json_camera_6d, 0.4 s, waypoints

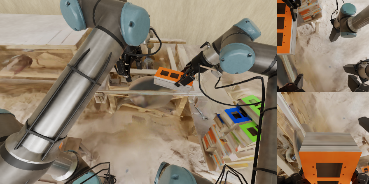R 195 -60 642, -46 43 78, -42 67 -61, 82. L -15 -71 559, 21 75 62, -46 64 -62, 88. Camera 896, 1 -68 -73
{"right": {"position": [0.195, -0.060, 0.642], "rotation": [0.781, 0.612, 0.128, -0.421, 0.667, -0.615], "gripper": 0.082}, "left": {"position": [-0.015, -0.071, 0.559], "rotation": [0.866, 0.156, -0.476, -0.456, 0.638, -0.620], "gripper": 0.088}}

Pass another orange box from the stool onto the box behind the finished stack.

{"right": {"position": [0.354, -0.084, 0.735], "rotation": [0.798, 0.589, 0.123, -0.403, 0.675, -0.618], "gripper": 0.070}, "left": {"position": [-0.016, -0.071, 0.559], "rotation": [0.866, 0.156, -0.474, -0.455, 0.637, -0.622], "gripper": 0.088}}
